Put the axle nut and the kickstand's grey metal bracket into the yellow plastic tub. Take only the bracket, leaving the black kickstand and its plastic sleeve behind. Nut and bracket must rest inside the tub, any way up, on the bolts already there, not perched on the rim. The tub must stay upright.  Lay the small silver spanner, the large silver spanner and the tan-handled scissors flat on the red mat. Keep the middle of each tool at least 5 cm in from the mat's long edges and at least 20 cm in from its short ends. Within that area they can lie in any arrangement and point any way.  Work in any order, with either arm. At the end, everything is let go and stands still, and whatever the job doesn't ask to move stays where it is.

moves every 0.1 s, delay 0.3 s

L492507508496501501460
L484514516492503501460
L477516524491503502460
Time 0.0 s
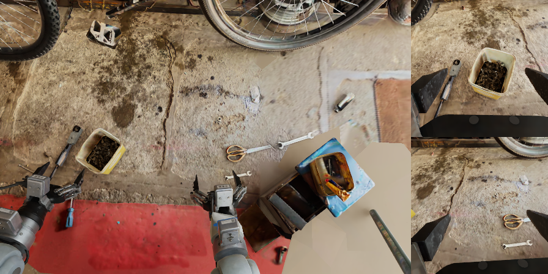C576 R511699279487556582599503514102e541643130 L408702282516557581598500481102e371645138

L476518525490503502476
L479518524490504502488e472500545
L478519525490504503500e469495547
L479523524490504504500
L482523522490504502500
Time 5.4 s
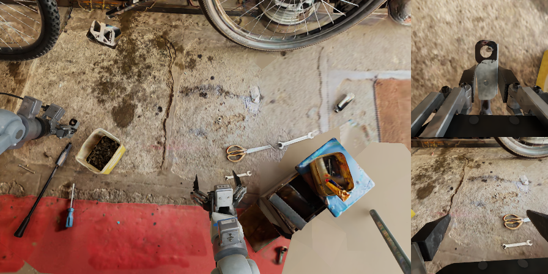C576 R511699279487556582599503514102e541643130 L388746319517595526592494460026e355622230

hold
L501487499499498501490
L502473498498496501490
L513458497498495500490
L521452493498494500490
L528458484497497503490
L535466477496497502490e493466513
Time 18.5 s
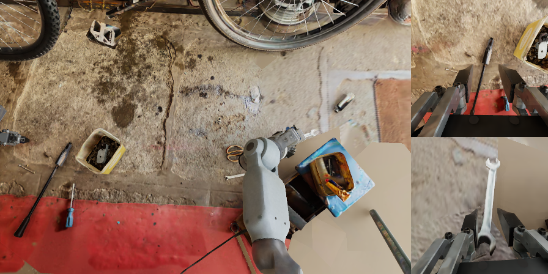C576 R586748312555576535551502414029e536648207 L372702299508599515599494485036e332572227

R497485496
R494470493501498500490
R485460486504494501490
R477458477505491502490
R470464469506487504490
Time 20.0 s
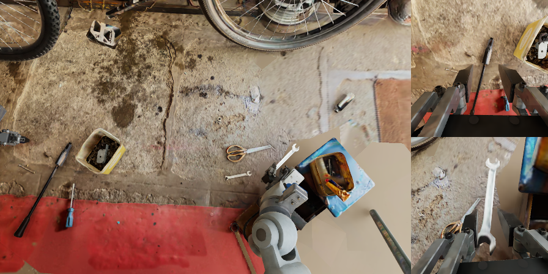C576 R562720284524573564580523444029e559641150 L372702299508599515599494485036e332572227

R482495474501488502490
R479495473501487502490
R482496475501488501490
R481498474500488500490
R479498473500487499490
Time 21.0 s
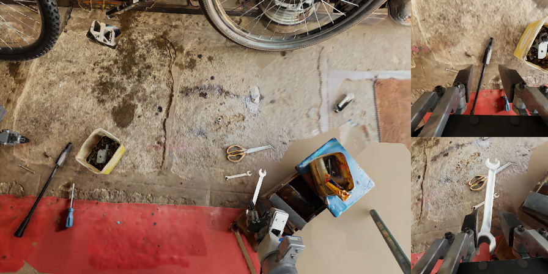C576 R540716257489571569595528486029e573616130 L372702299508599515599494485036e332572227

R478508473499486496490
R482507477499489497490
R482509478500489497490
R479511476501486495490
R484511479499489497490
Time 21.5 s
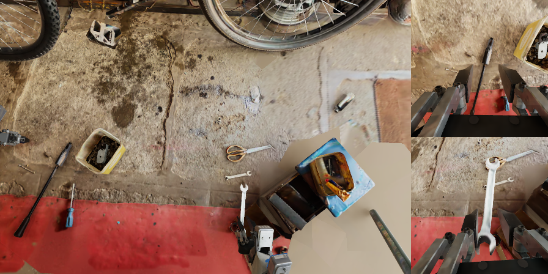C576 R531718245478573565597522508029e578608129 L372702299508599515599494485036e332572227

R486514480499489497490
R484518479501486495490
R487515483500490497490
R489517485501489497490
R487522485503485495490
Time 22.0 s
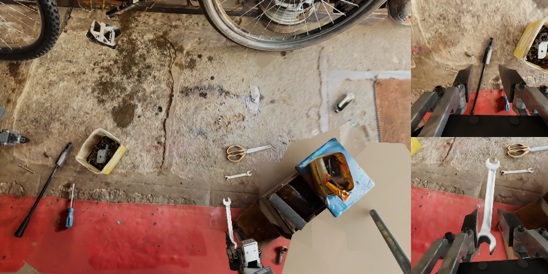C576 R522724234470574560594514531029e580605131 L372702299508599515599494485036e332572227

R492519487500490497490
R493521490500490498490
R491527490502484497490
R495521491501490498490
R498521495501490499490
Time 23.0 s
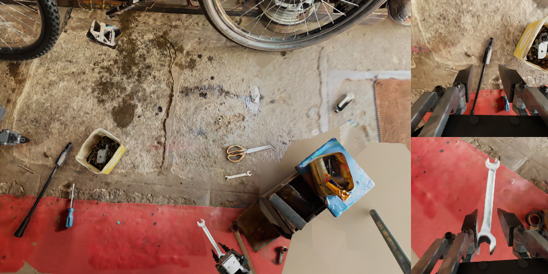C576 R513744222453576545572503570029e578615138 L372702299508599515599494485036e332572227

R501514501500494499490
R500507501500497500490
R500506501500498501490
R499507500
R500508501
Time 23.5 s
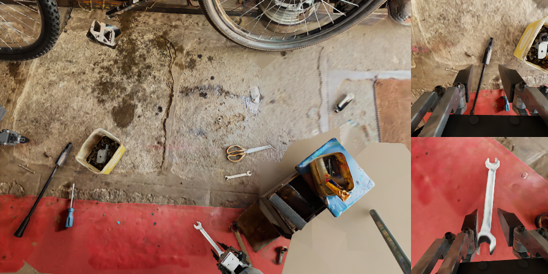C576 R513751221448576539562502579029e577620142 L372702299508599515599494485036e332572227

R499508500500499500490
R499508500
R499506500
R499503500500499500514
R499501500500499500514
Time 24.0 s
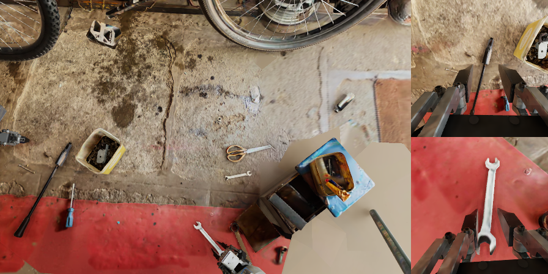C576 R513755221447576538560502580029e576622143 L372702299508599515599494485036e332572227

R499500501500500501512
hold
hold
hold
hold
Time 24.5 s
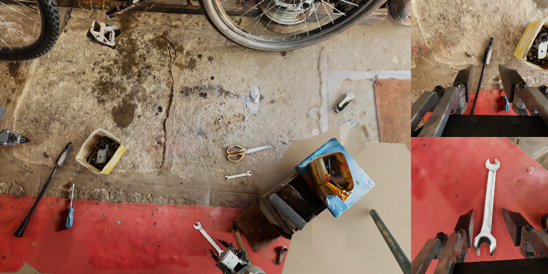C576 R513756221447576537559502580041e575623144 L372702299508599515599494485036e332572227

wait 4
R502488504500497498490
R504477508499495497490
R508474519498492496493
R510478526497490496500
R513479532498490495500
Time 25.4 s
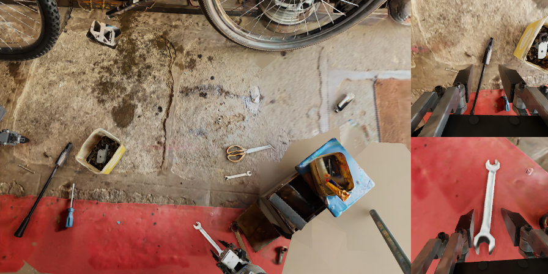C576 R514753222447577535558502582036e576622145 L372702299508599515599494485036e332572227

R514482532499489494500
R513484532498489494500
R514485532498490494500
R516486534499490494500
R517489533499489494500
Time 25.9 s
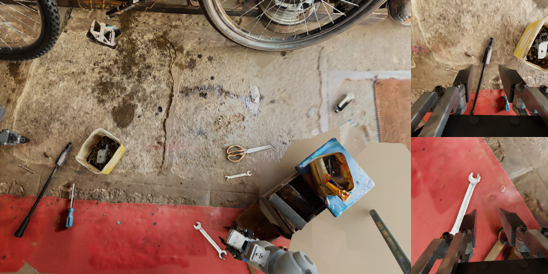C576 R519744234448583521542503591032e582618155 L372702299508599515599494485036e332572227

R516489533499490494500
R515491534499490494500
R515492535499490493500
R515493535499491494500
R515495535500490494500
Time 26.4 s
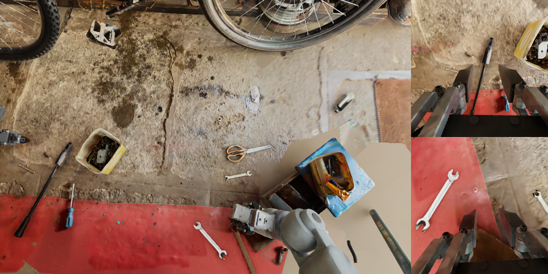C576 R527737249454589508523503597032e582620168 L372702299508599515599494485036e332572227

R516498535500490493500
R514499534500491494500
R512506534500490494500
R512512532500490493500
R510513528500491494500
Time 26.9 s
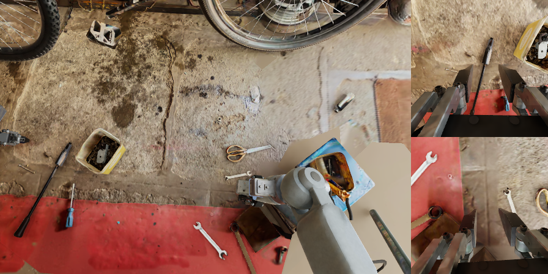C576 R534735266464593499505503600032e578625185 L372702299508599515599494485036e332572227

R508508517500495496500
R505512509500496497500
R502516504500495497500
R499516503500496497500
R501512503500497497500
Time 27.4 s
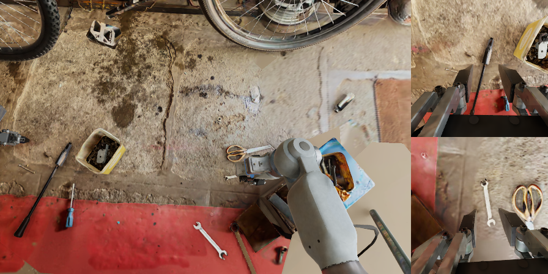C576 R538740279473596495490502599032e570628200 L372702299508599515599494485036e332572227

R501510503500497498500
R501508502
R501508502500498498500
R501508502500497498500
R499508502501497499500
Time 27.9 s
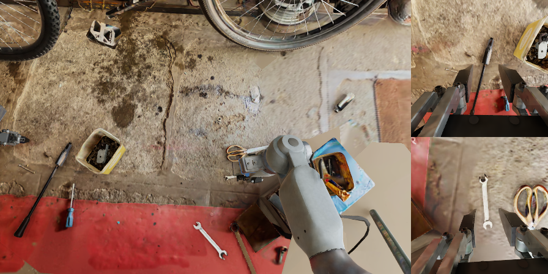C576 R538746281477597493483503599032e566630204 L372702299508599515599494485036e332572227

R501506501
R501504500
hold
hold
hold
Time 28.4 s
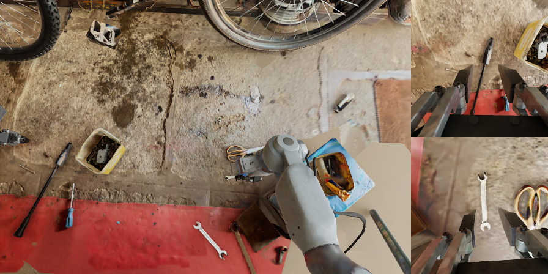C576 R538749282479598493480503598032e564631206 L372702299508599515599494485036e332572227

hold
R499506499
R498511498
R497512496
R499511495
R499509496
R499506497
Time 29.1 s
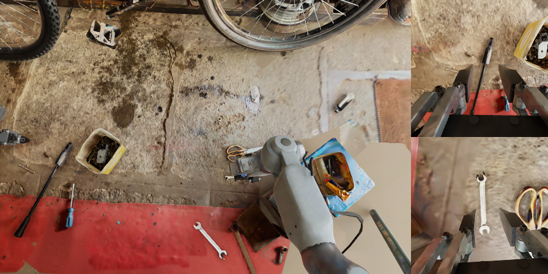C576 R538752282480598494480502598032e562632207 L372702299508599515599494485036e332572227

R499506498
R499507498
R499508498
R499506498
R500503498
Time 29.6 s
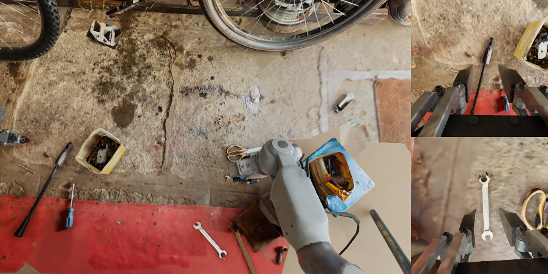C576 R537755281480598494480502598032e561633207 L372702299508599515599494485036e332572227

R500502498
R500502498
R500502498
R500502498
R500502498
R500502498
R500502498
R500502498499500499467
R500502498499500499467
R500502499500500500479
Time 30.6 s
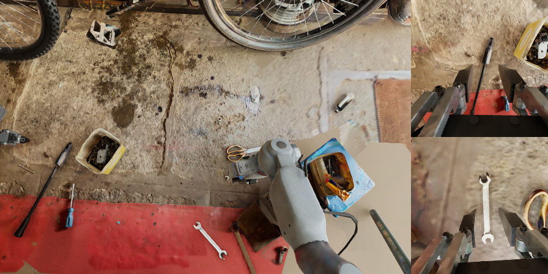C576 R537756281480598493479502598032e560633207 L372702299508599515599494485036e332572227

R500501499500500500484
R500501499500500500484
R500501499500500500484
R500493499
R500486499
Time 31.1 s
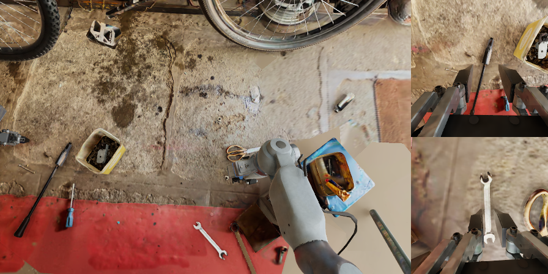C576 R537757281480598493479503598017e560633207 L372702299508599515599494485036e332572227

R500477500
R499472500
R499481501
R498493501
hold
hold
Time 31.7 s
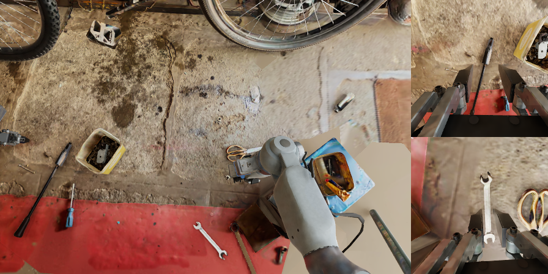C576 R537748280480598493479503598017e565631205 L372702299508599515599494485036e332572227

hold
R492495490
R483490482
R476490475
R473492474
R474494474
R474496474
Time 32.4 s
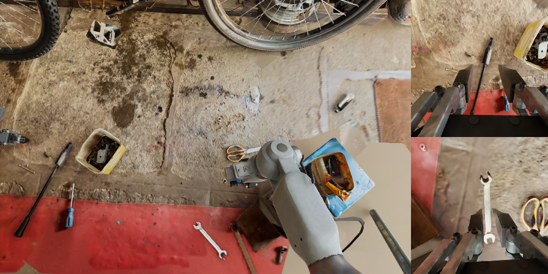C576 R533745276481598493480503598017e568630201 L372702299508599515599494485036e332572227

R473497473
R474497473
R474498473
R475498473
R474499473
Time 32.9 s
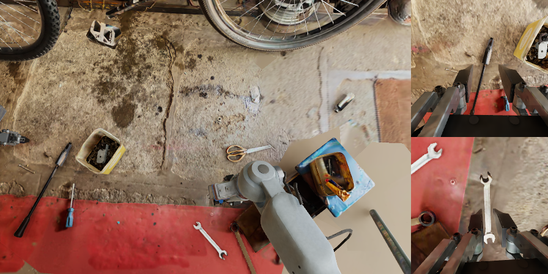C576 R520743262480598493480503598017e571630192 L372702299508599515599494485036e332572227

R474500473
R474501472
R475501472
R475502473
R473503473
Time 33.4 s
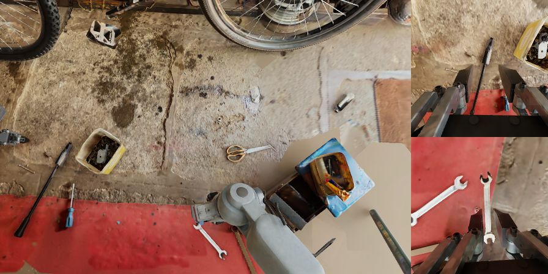C576 R508742249480598493480503598017e572631186 L372702299508599515599494485036e332572227

R472504473
R473506473
R474508473e488514485
R476509474e487514484
R483505482
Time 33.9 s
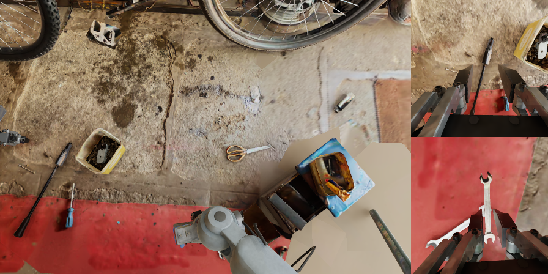C576 R496744236481598493480503598017e570634181 L372702299508599515599494485036e332572227

R490508490
R491512493
R491513489
R494511491e489510488
R496509494e489509488
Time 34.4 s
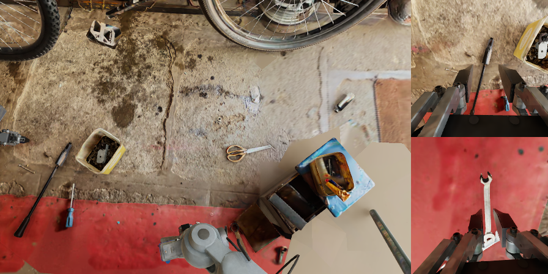C576 R487748227480598493479503598017e566639176 L372702299508599515599494485036e332572227

R497508496
R500508499
R501508501
R500508500
R500508500e491507492
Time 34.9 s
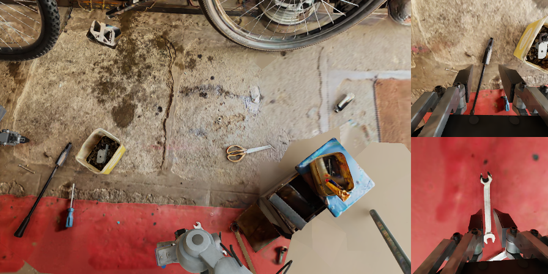C576 R484753224480598493479503598017e562643173 L372702299508599515599494485036e332572227

R500505500e491507491
R500502498499501500514
R501501500500501500514
R500501500500500500511
hold
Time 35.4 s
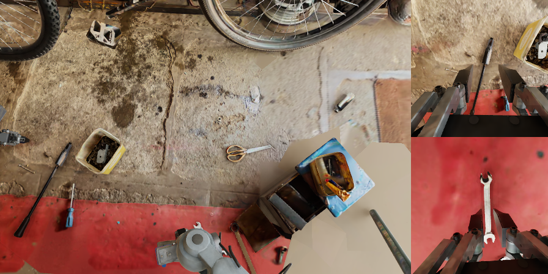C576 R484755224480598493479503598017e559644171 L372702299508599515599494485036e332572227

hold
hold
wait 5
R502487504500500499540
R505475508500500499540
R511475521502500499540
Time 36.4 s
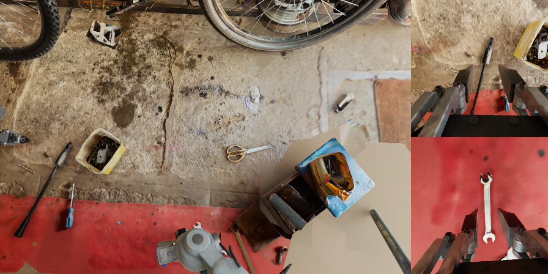C576 R484756224480598493479503598028e559644171 L372702299508599515599494485036e332572227

R517482529502501498525
R519486532501501498513e500500509
R512491520501501499505e497502502
R512495520501501499500
R516496524500500498500
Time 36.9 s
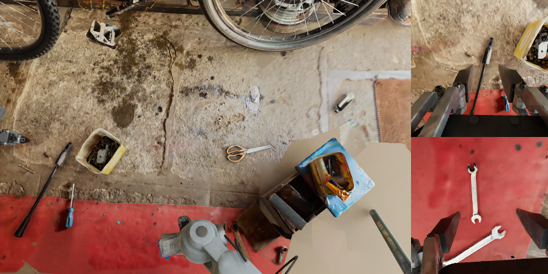C576 R489747231483598493479503598080e562642174 L372702299508599515599494485036e332572227

R521494534
R513496522
R513498521501501498500
R517498525
R521497533501501498500
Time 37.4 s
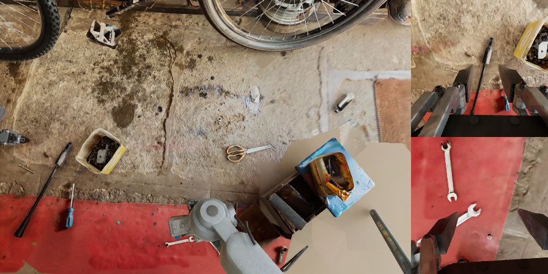C576 R497744244485599494480503598083e562642179 L372702299508599515599494485036e332572227

R514498521
R512499520500501498500
R516499525
R522498534501501498500e501492524
R515499521e504492518
